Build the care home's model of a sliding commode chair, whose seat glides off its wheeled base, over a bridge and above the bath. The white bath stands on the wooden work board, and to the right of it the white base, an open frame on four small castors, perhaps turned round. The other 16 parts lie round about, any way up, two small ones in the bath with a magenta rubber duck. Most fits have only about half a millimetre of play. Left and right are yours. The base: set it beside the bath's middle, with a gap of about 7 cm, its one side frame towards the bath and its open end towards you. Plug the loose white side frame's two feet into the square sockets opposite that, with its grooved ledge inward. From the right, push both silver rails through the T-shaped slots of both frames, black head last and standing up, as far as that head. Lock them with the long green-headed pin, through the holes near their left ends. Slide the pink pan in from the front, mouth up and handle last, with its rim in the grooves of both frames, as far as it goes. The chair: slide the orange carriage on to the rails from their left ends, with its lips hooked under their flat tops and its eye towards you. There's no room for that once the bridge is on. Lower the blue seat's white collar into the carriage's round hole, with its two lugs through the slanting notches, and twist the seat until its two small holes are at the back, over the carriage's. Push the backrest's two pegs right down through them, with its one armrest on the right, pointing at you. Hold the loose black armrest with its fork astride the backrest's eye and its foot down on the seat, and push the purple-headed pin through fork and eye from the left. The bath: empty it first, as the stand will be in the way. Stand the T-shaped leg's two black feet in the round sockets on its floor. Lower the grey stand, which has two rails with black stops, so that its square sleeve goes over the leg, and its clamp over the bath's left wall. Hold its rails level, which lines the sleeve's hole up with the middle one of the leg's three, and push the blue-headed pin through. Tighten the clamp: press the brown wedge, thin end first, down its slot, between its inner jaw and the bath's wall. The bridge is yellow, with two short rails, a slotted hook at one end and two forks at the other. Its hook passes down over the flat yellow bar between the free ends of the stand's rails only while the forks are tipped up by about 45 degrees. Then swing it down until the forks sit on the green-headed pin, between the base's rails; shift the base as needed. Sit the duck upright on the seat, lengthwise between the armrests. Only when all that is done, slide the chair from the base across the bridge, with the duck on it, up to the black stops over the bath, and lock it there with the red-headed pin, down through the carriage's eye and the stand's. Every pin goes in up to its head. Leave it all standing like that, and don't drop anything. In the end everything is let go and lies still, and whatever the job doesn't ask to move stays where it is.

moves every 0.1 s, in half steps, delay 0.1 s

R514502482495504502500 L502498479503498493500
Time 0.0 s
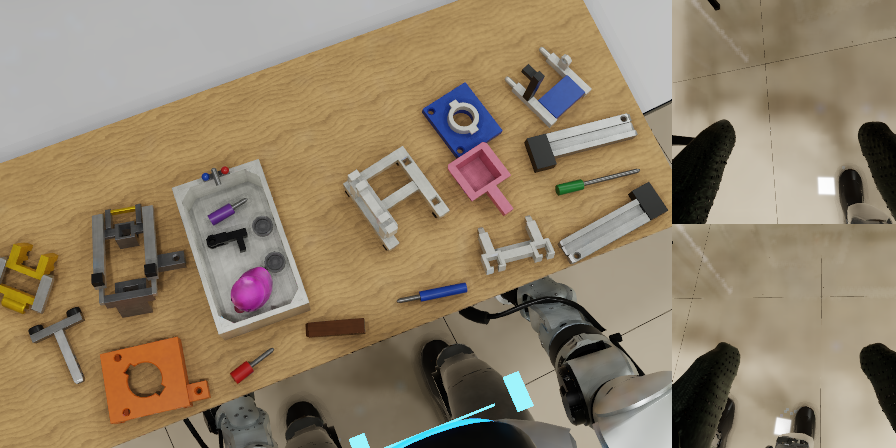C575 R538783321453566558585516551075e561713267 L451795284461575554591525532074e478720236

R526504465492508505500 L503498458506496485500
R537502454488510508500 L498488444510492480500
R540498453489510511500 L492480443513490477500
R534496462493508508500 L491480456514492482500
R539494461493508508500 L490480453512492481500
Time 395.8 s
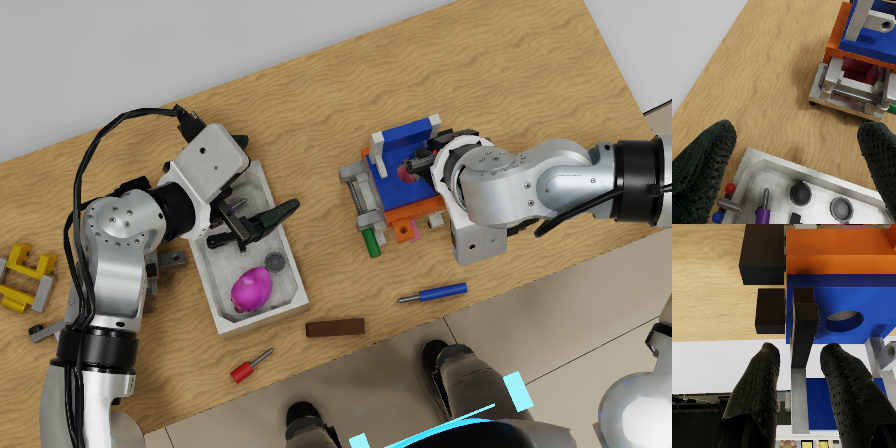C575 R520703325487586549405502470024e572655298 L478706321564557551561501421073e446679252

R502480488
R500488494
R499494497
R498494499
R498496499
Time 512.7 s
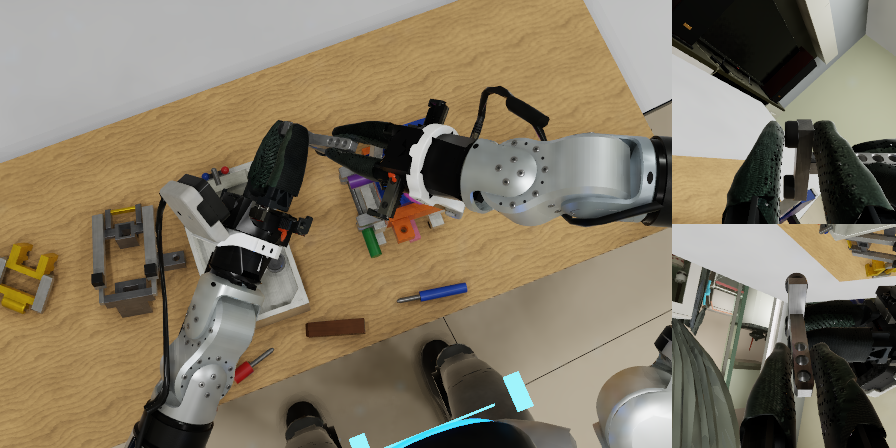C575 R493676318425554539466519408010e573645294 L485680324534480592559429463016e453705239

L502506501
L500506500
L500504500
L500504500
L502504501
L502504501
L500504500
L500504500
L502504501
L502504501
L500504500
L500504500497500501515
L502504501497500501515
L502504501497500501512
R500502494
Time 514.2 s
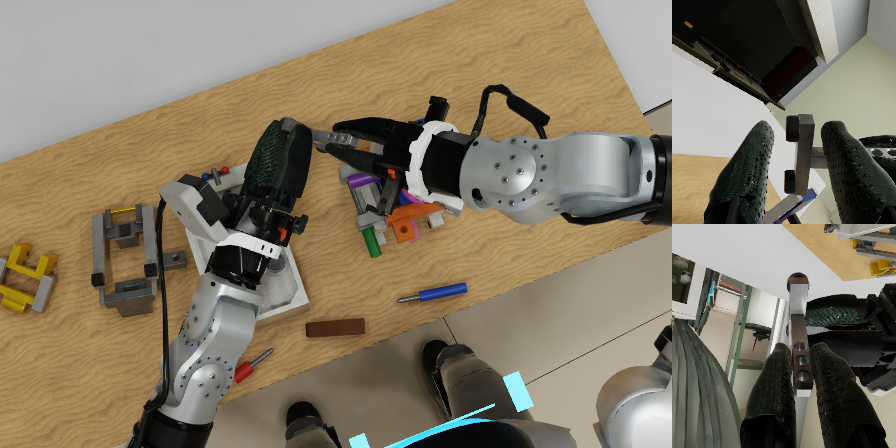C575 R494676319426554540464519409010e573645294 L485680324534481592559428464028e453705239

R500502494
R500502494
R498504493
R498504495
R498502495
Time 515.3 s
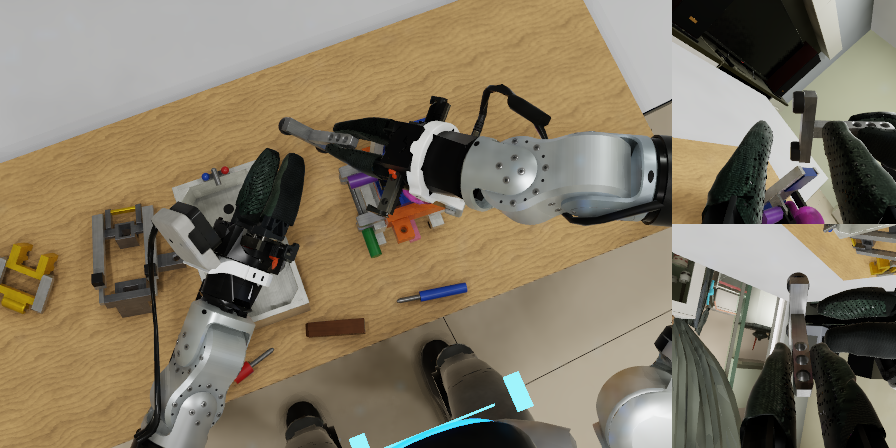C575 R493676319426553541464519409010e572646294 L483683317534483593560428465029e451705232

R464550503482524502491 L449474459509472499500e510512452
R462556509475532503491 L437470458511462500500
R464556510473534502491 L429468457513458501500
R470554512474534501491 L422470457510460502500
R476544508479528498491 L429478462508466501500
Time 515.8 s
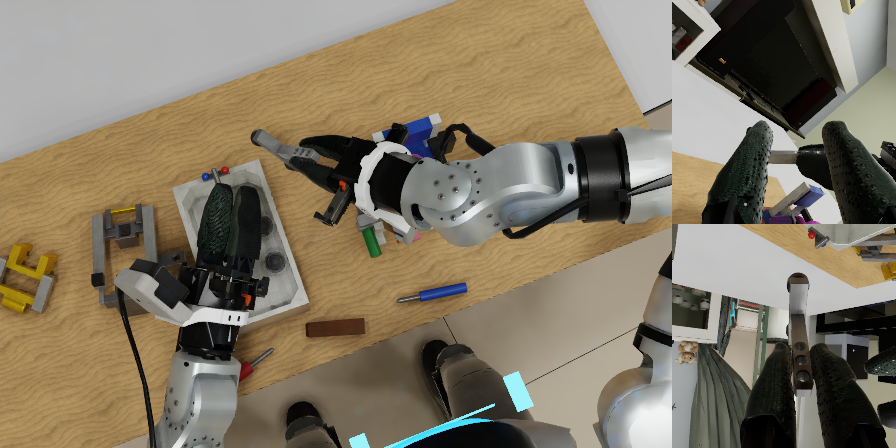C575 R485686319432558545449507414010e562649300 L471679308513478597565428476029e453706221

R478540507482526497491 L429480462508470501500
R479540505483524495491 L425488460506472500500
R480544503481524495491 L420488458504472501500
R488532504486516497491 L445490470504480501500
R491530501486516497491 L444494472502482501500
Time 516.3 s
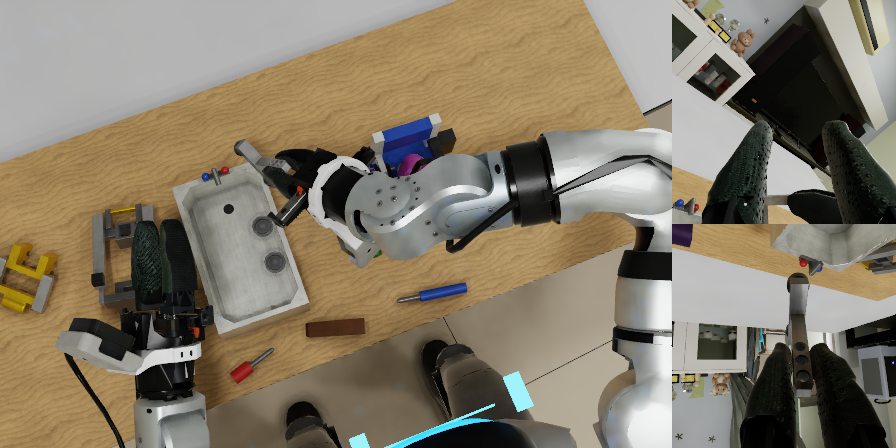C575 R479695319442566548435498424010e551653302 L455677300492476597569429488029e454704210

R488532498485518494491 L435502468501482498500
R483540493480520490491 L420510462499478497500
R491528496486516492491 L438506472500482500500e514498475
R494528498484518492491 L439510474497484501500e515502478
R493534491480520490491 L432518471496482500500
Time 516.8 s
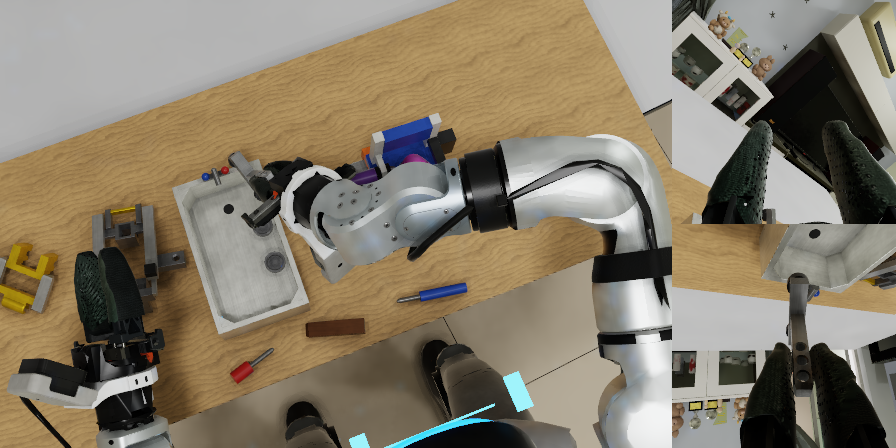C575 R476702319452574548425494434010e543656301 L443677294480475595569428496029e455701204

R489536489480520490491 L434524472494484500500
R494536489478522485491 L439524474492482499500
R496536488475524482491 L447526477487480499500
R500526489482518486491 L462520483489484500500
R502520488480518486491 L476512489494490500500e510510497
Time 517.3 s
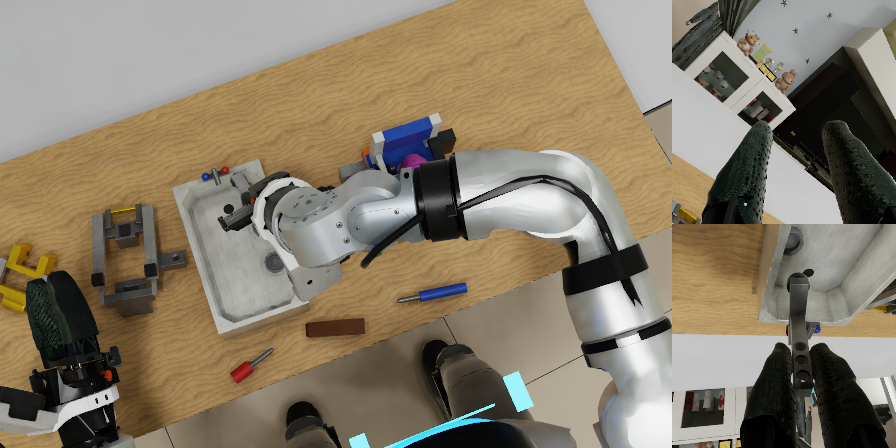C575 R474710316467584542415493447010e535659299 L432680289469479593569428507029e457701201

R502520484477520482491 L488508493496494500500e510514502
R499514485482514486491 L491508496
R502510488482514485491 L493508497
R505510487481514482491 L493508495
R504510484481512484491 L493508495
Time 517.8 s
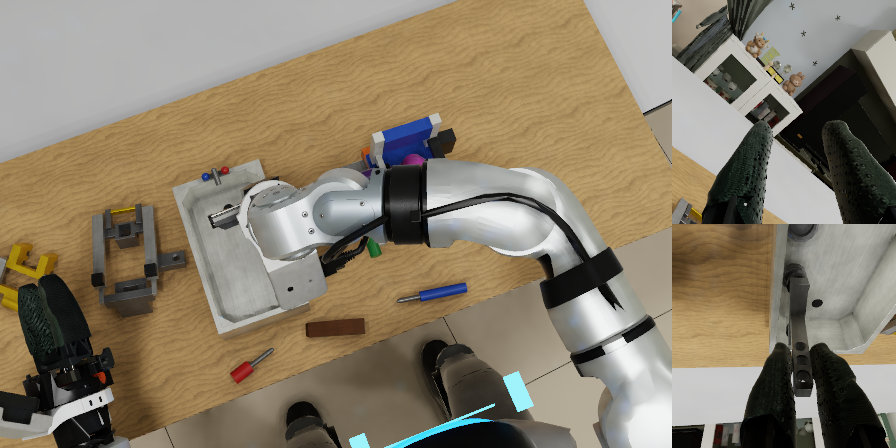C575 R475714313482593534409497460010e529661296 L430681288467481592568427509029e458702201

R505508491487508489491 L493508495
R505510491490504492491 L493508495
R504512489492504493491 L493508495e510512502
R506514490492504493491 L493508495e511514504
R504512489494502493491 L494506498
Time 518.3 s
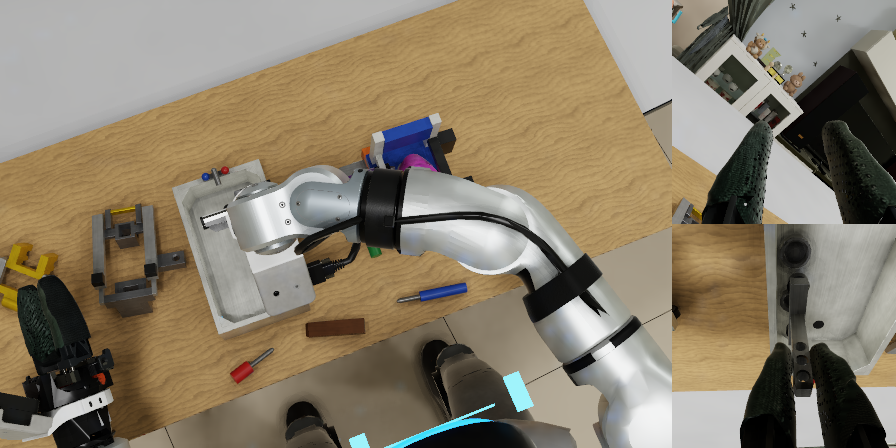C575 R475716311491596526406501466010e524663293 L430681288466481592568427510029e459703201

R503510493495500496491 L496506499
R504506495 L494506498
R504504495 L494504498
R502504494 L494504498
R502504494 L496504499
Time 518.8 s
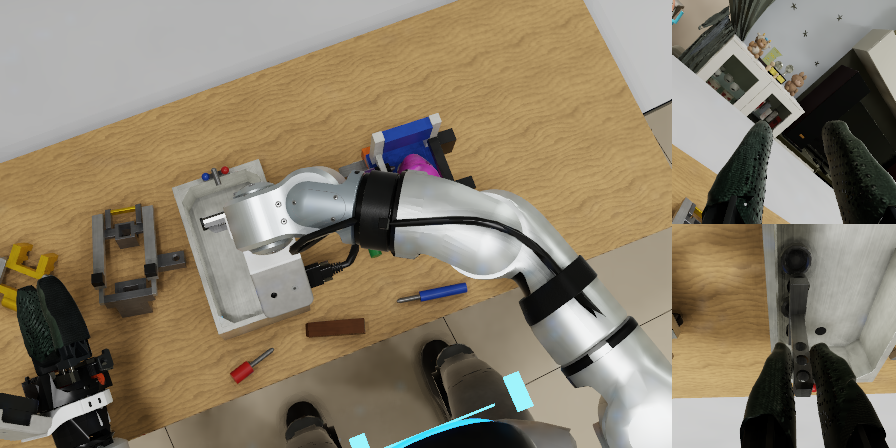C575 R476717311493597525406502467010e523663293 L430681288466481592568428510029e460704202

R502504494 L496504499
R502504494 L496504499
R502504494 L496504499
R502504494 L496504499
R502504494 L496504499
R502504494 L496504499
R502504494 L498504499
R502504494
R502504494
R502504494
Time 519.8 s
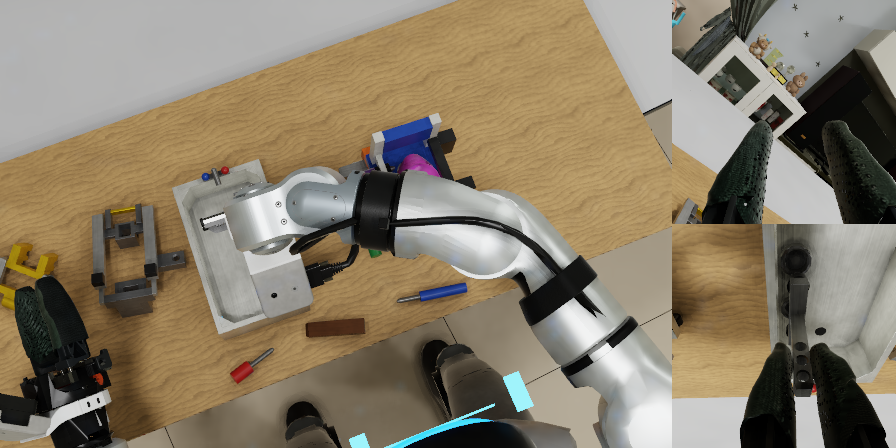C575 R476717311493597525406502467010e523664293 L430682288466482592569428511029e460704202

R504508491497498497491
R507512488495496496491
R506512490494496498491
R504512491
R502510494
R503510497
R503508497
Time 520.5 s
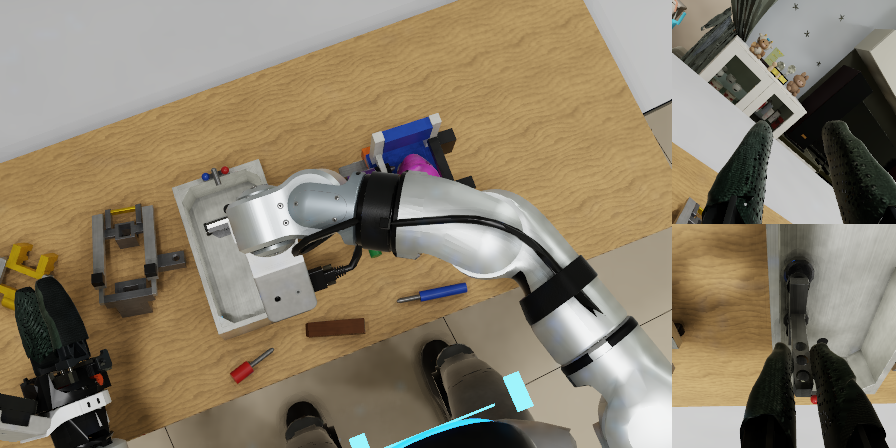C575 R477719309494597523406502467010e524664293 L430682288466482592569428511029e460704202

R501506498
R501504498
R501504498
R501504498
R501504498
R503504499
R503504499
R501504498
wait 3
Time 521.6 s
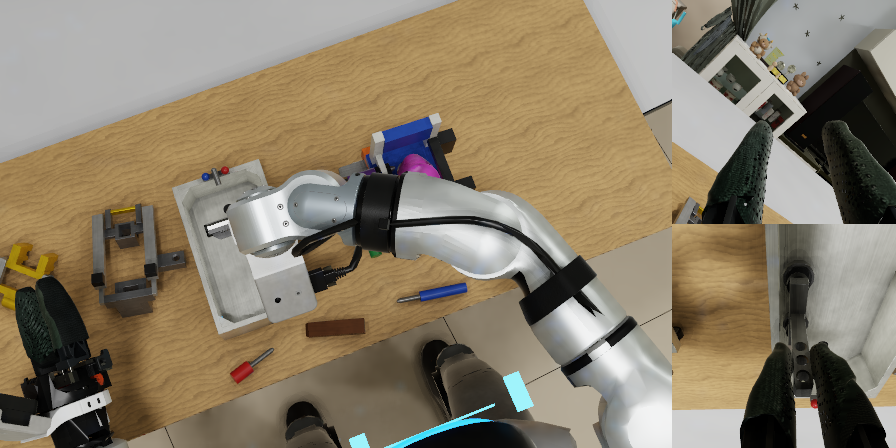C575 R476719309494597522406502467010e524665293 L430682288466482592568428511029e460704202

hold
hold
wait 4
R500502500
R500504500502500501491
R500506500
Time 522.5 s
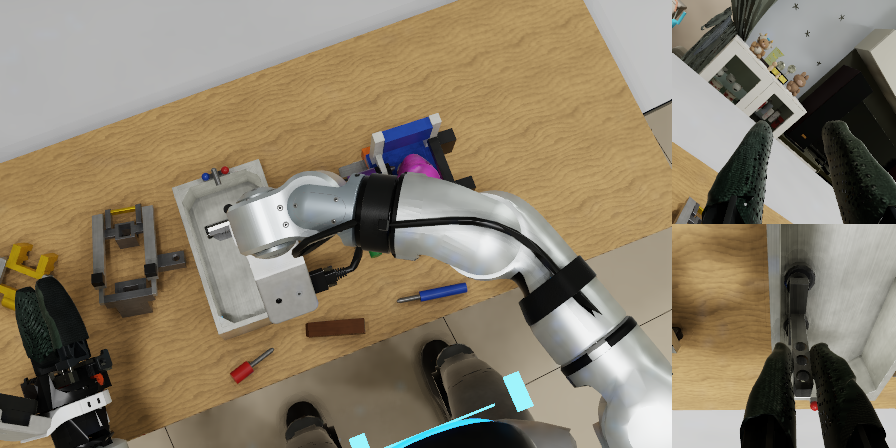C575 R477720309494597522406502466010e524665293 L430682288466482592568428511029e460704202

R497508501
R499508504
R499504504
hold
hold
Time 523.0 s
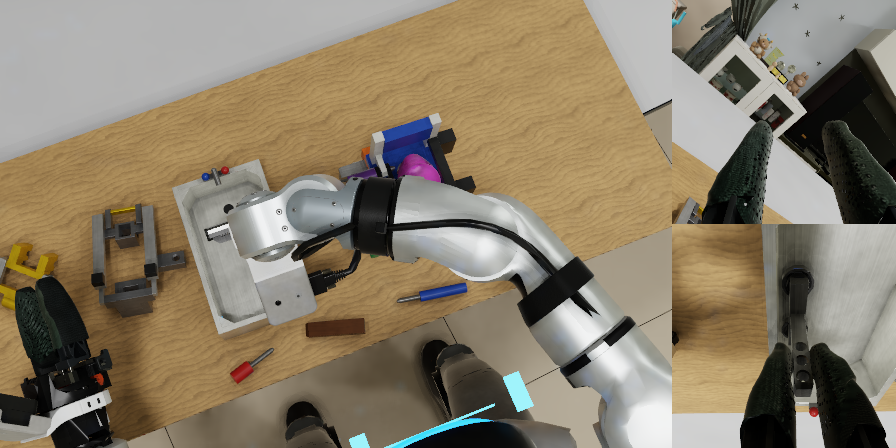C575 R476721309494597522406502466010e523666292 L430682288466482592568428511029e460704202

hold
R502502501
R500504500
R500506500
R501506503
R499504502
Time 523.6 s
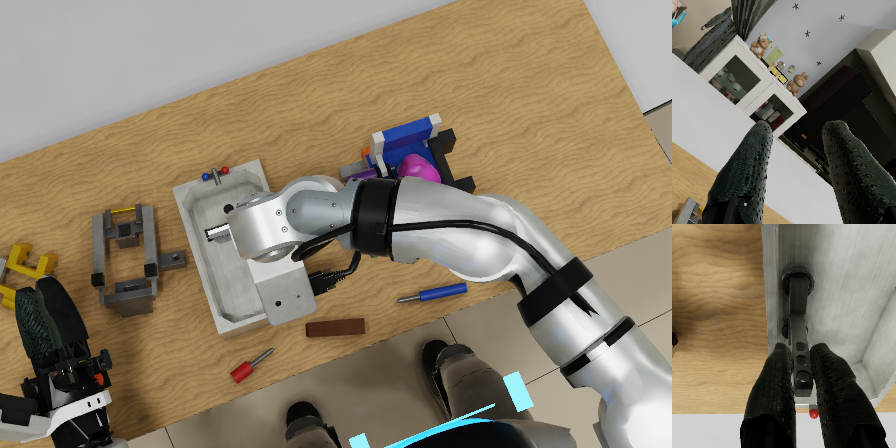C575 R476722309494597523406502466010e523666292 L430682288466482592568428511029e460704202

R499504502
R499504502
R499504502
R501504503
R502504501
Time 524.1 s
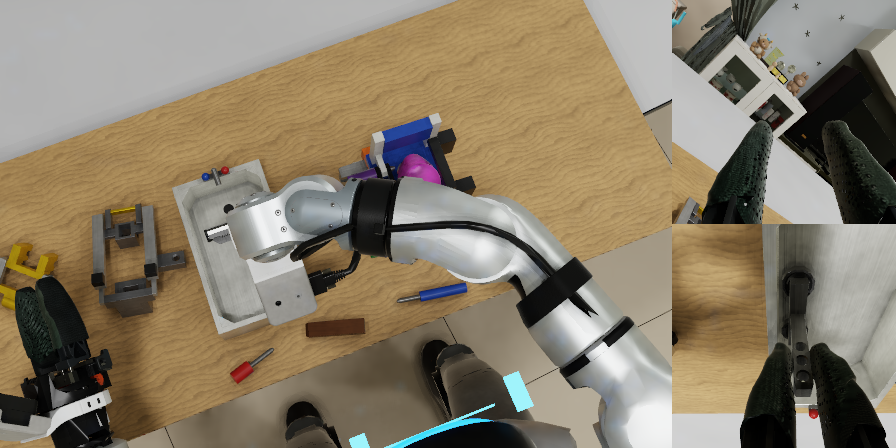C575 R476722309494597523406503465010e523666292 L430682288466482592568428511029e460704202

R500504500
R499504502
R501504503
R501504503
R500504500
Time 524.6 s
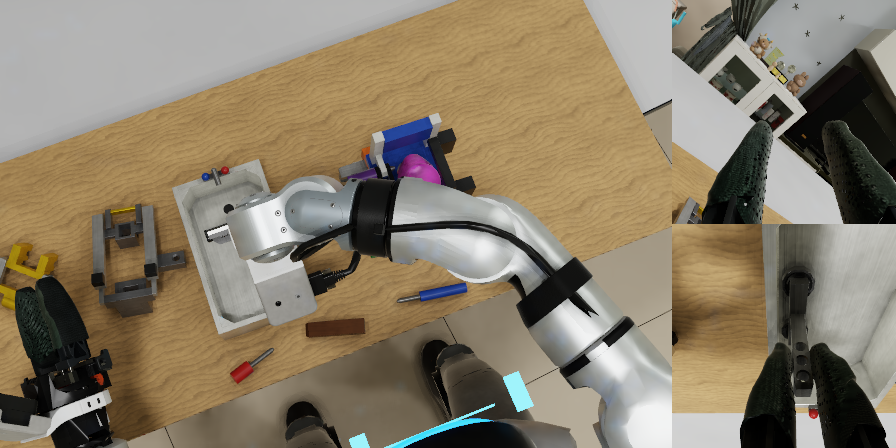C575 R476722309494597523406503465010e523666292 L430682288466482592568428511029e460704202

R499504502
R501504503
R501504503500502500514
R500504500500502500512
R502504501500502500509
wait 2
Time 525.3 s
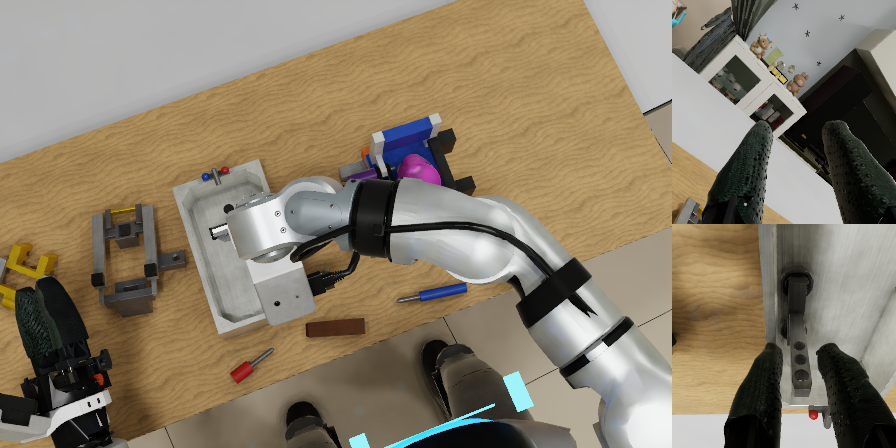C575 R476722309494597523406502466021e523666292 L430682288466482592568428511029e460704202

hold
hold
hold
R502490501
R503482499
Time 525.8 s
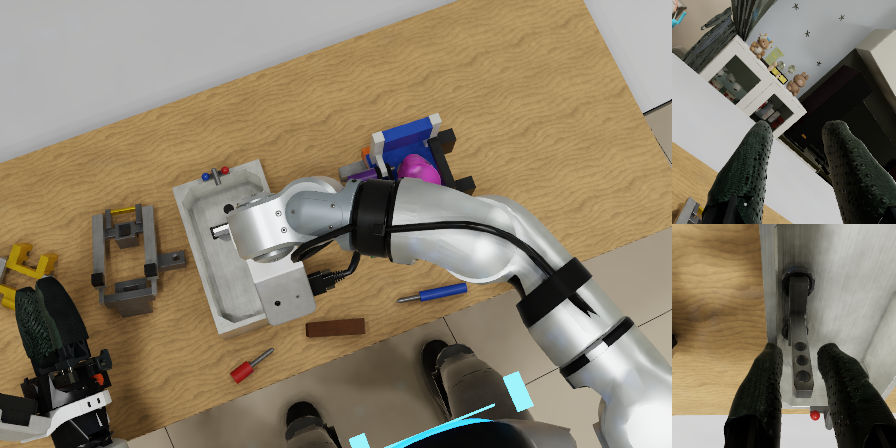C575 R476722309494597523406502466021e523666292 L430682288466482592568428511029e460704202

R500474494
R497470490
R496468488
R497468490
R497468490
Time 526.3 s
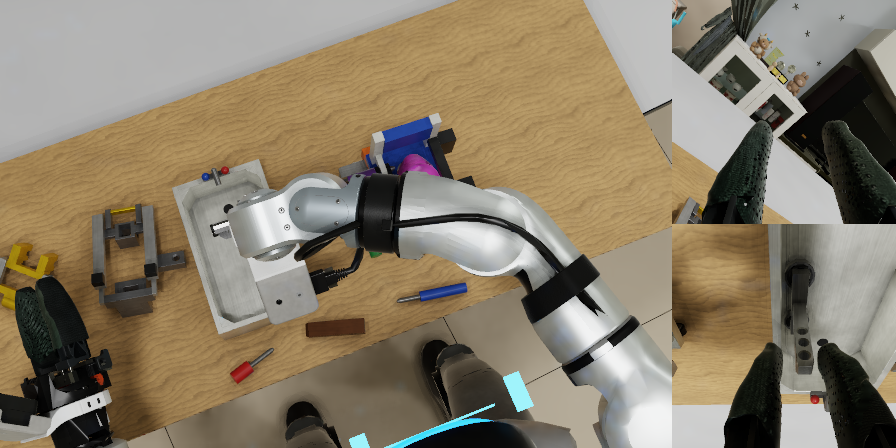C575 R477718309494597524406503466021e524664293 L430682288466482592568428511029e460704202

R497468490497498501500
R497476492
R497486492e498484495
R497492497
R499496497
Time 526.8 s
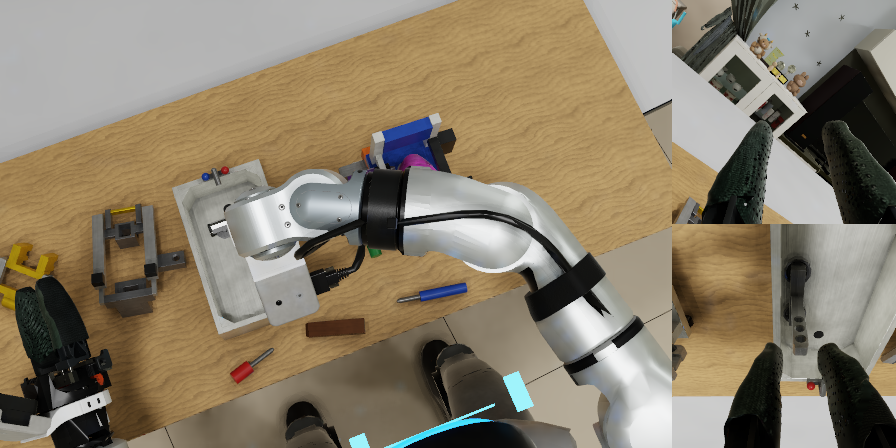C575 R477714308495597523406503465021e525661293 L430682288466482592568428511029e460704202

R497498497
R496496499
R496494499
R496494499
R496494499
R496494499
R496494499
R496494499
R496496499
hold
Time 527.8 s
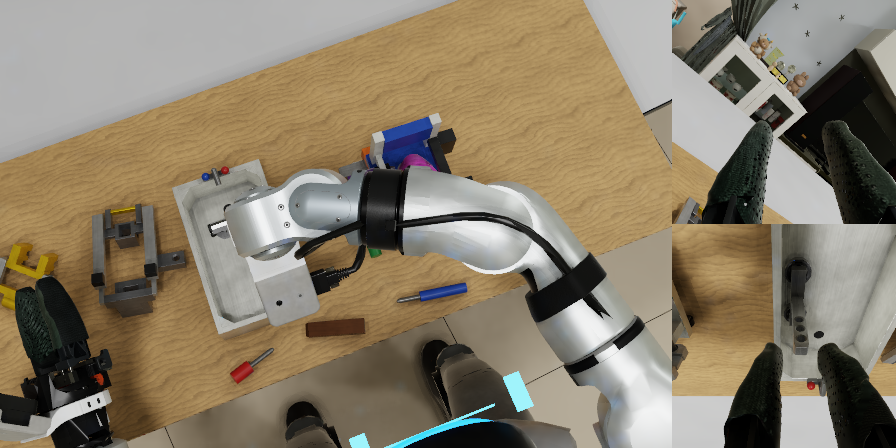C575 R477713308495597523406503465021e525660293 L430682288466482592568428511029e460704202

hold
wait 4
L493516497
L486530497499502502500
L482544502486512508500
L484548509475522514500
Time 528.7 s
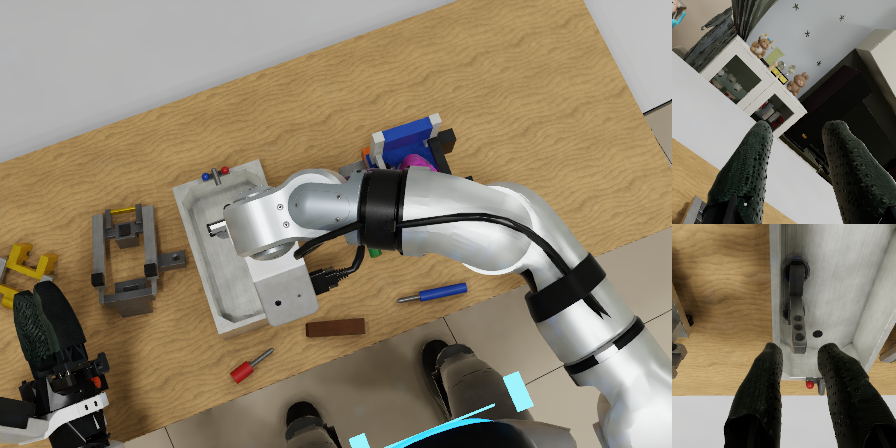C575 R477713308495597523406503465021e524660293 L428685287467482593569429511029e460704201

L486550514470528516500
L483544511470526516500e470474512
L485544511469524518500e472476517
L487546510466522521500
L489546511465520523500
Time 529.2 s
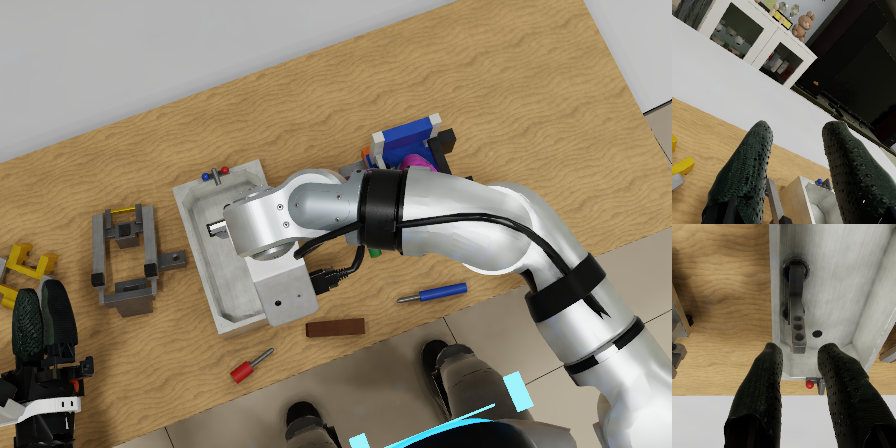C575 R477713307494597523406503465021e524660293 L426696290487501599580441511029e453698203

L494548510464518520500
L496546509464516520500
L499544508464516520500
L502540507463514522500
L502536505463512524500
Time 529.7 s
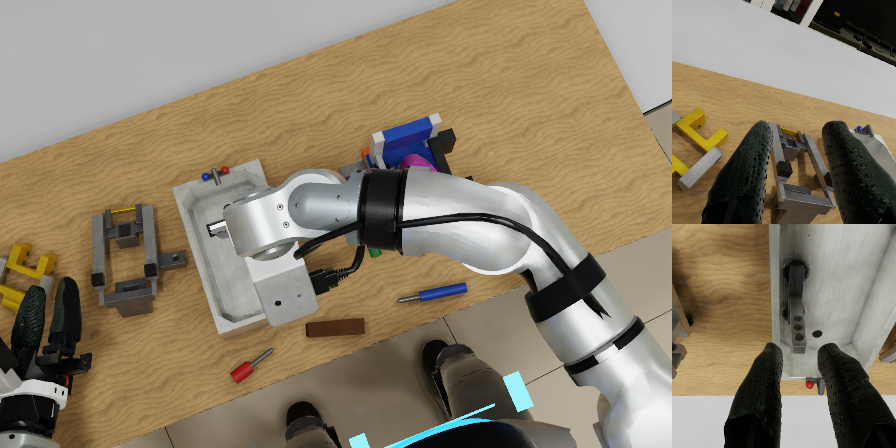C575 R477713307494597523406503465021e524660293 L426706293499527596590458513029e447689207

L506534502463508524500
L506530502463506524500
L510524502463506524500
L513522501463504524500
L514524497461500523500
